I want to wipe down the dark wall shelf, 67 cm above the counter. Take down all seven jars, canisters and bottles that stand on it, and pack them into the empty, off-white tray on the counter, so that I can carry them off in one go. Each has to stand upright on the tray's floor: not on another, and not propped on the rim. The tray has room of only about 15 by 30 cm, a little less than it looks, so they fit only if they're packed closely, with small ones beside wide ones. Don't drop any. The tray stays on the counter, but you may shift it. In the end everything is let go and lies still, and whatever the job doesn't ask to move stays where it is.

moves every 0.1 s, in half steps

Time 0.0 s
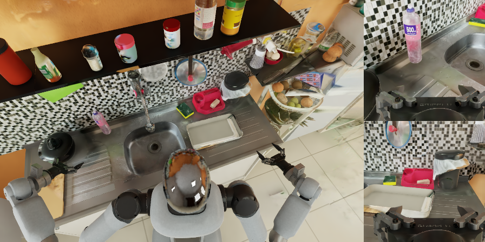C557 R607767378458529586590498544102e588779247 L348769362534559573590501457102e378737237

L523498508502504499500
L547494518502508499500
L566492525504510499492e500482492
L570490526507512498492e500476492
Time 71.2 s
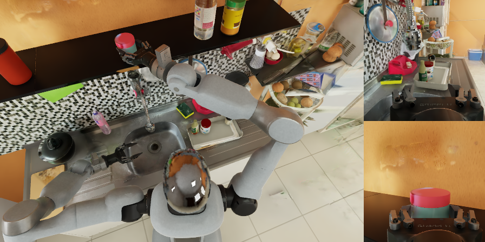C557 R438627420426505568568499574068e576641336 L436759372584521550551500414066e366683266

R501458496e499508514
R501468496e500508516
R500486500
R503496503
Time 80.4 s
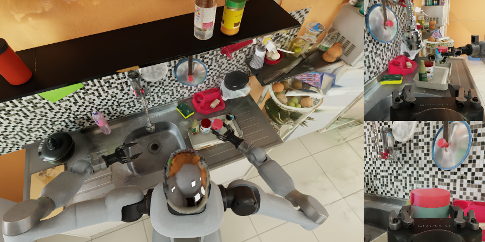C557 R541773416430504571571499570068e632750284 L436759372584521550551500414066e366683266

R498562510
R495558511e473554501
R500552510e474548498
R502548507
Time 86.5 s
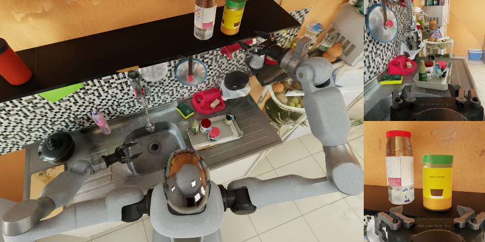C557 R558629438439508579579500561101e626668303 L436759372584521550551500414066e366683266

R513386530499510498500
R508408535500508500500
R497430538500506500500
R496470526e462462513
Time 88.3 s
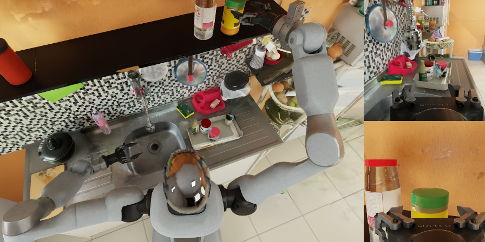C557 R550613457443508582582500558101e604647316 L436759372584521550551500414066e366683266

R480512538
R484508531
R484502529
R483508529e470488519
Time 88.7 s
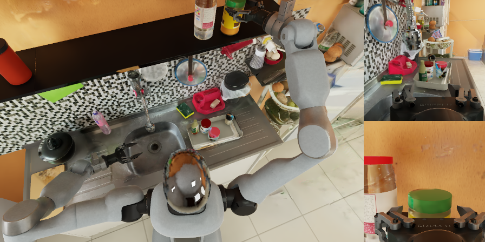C557 R546613463443509581582500558101e600646321 L436759372584521550551500414066e366683266

R494506517500500500462e480488507
R502506509500502498462
R505502503500502500470
R501502502500500500483
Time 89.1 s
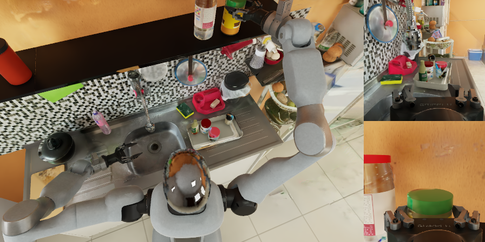C557 R545614465443509582582500557080e598644322 L436759372584521550551500414066e366683266

R500502500500500500483
R500500500500500500483
R500492502
R500484500
R500470500
R500462498
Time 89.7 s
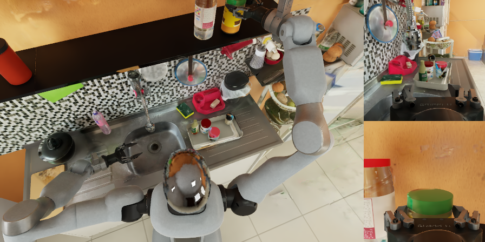C557 R545611465443510582582500557080e596644323 L436759372584521550551500414066e366683266

R500472500
R500486500e487492501
R500496500e490494498
R502494499
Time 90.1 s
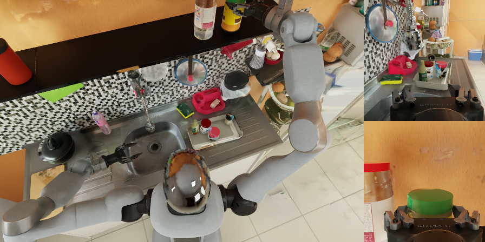C557 R546610466443510582582500557080e594643324 L436759372584521550551500414066e366683266

R499488496
R499490496
R500492498
R500496498
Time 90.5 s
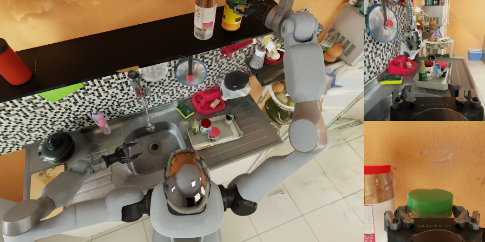C557 R546609465443509582582500557080e594643324 L436759372584521550551500414066e366683266

hold
hold
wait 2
R513494481
R526488461
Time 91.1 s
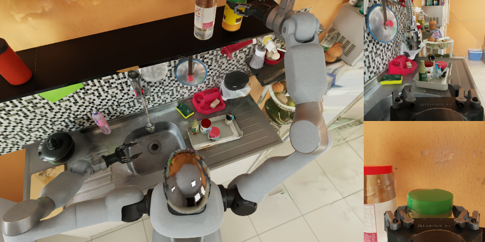C557 R547608463443509581582500558080e595643322 L436759372584521550551500414066e366683266

R540484446
R543488443
R542496440
R540500440e520500437
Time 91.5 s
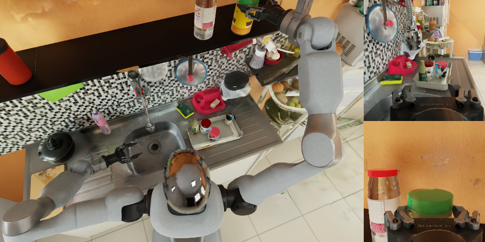C557 R555606451443508582582500557080e601644312 L436759372584521550551500414066e366683266

R538510439e518500435
R538516439
R535530443
R530538446
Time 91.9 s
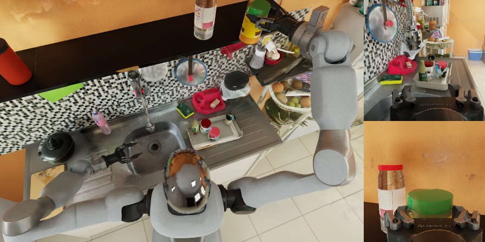C557 R562609440443508582582500557080e606646299 L436759372584521550551500414066e366683266

R524550452e524518438
R519556457e519518441
R513566464
R509570471
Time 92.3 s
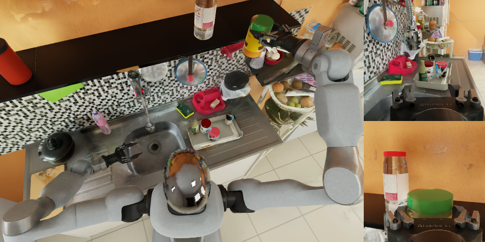C557 R566620432443508582582500557080e611650288 L436759372584521550551500414066e366683266

R503574478
R499574479
R498576485e516522469
R495576486e515522475
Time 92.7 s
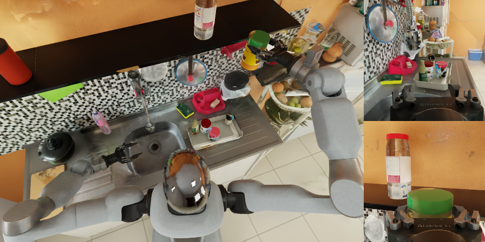C557 R566634428443508582582500557080e616657282 L436759372584521550551500414066e366683266

R494578492
R493576494
R491576496496500499490
R491576496
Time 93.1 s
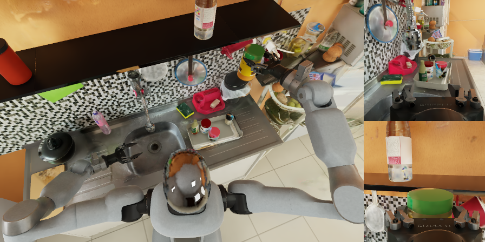C557 R565648427443509582582500557080e620662279 L436759372584521550551500414066e366683266

R488576497e530540497
R490576500e533546500
R486574499
R486574499
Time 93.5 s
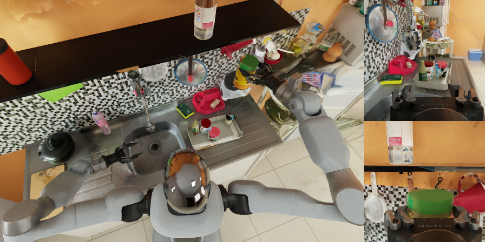C557 R563662427443509582582500557080e625669279 L436759372584521550551500414066e366683266

R488576499
R488576499
R487574501500500500490e523538506
R487574501e523540508
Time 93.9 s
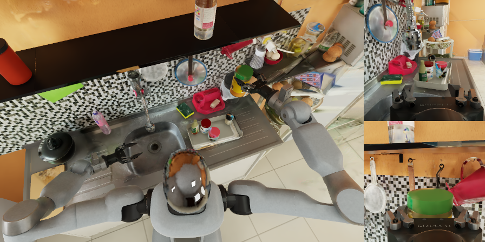C557 R561677427444509582582500557080e628675279 L436759372584521550551500414066e366683266

R488574499502498500490
R490574500
R489576501
R489576501500500502490
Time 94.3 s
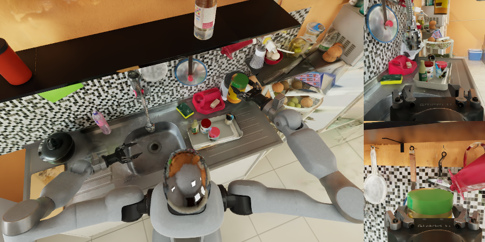C557 R560690428443508582582499557080e631680281 L436759372584521550551500414066e366683266

R491578502501500502490
R491582502
R491580502501500502490
R491578502
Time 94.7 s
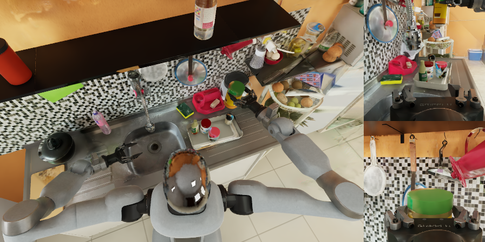C557 R559705428443505582582498557080e634684284 L436759372584521550551500414066e366683266

R491580504499500504490
R491578504501502502490
R489580503
R485580502
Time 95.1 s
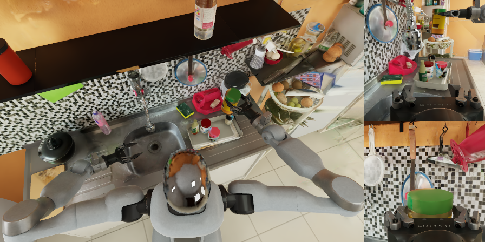C557 R558719429444503583583498556080e636690289 L436759372584521550551500414066e366683266

R486576507
R487576511
R488574514
R488572516496500499490
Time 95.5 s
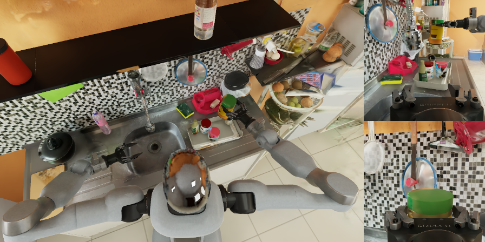C557 R555734431444504583583499556080e639701295 L436759372584521550551500414066e366683266

R488564516494500499490
R490552516
R491542512496500499490
R494526507
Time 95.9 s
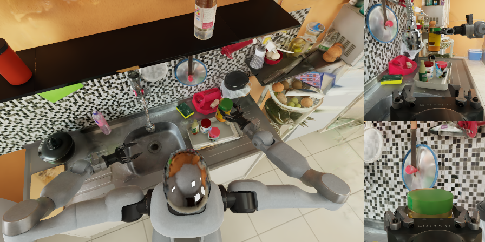C557 R553744434444507582583500556080e640713298 L436759372584521550551500414066e366683266

R496520507
R496520507
R496524507
R497520505
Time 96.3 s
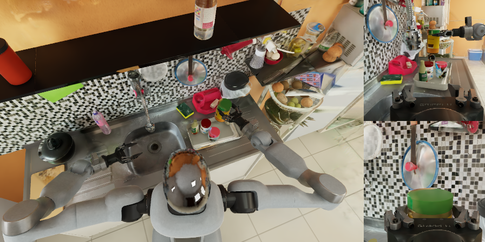C557 R552747435444507582583500556080e640718299 L436759372584521550551500414066e366683266

R497518503
R497516503499500498490
R497516503
R497512503
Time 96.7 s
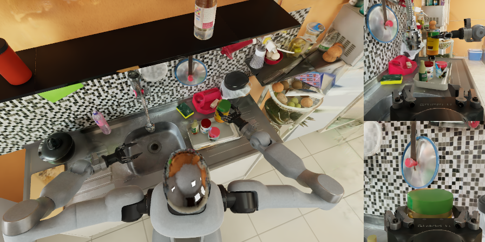C557 R551750436444508582582499557080e640721300 L436759372584521550551500414066e366683266

R499512504
R500508502
R500504500
hold
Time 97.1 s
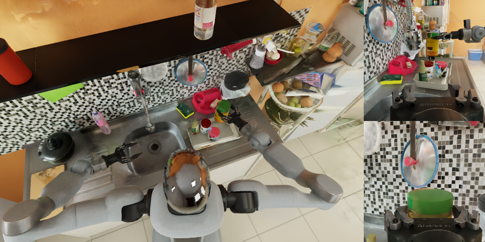C557 R551751436444508582583499556080e640723300 L436759372584521550551500414066e366683266

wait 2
R499524498
R499544496
R501562496
R500566498
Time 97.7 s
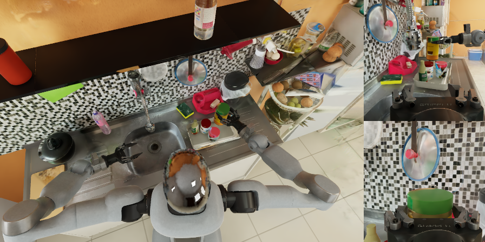C557 R551759436444508582582498557080e639727300 L436759372584521550551500414066e366683266

R497564495
R496560491
R498554491
R499550496
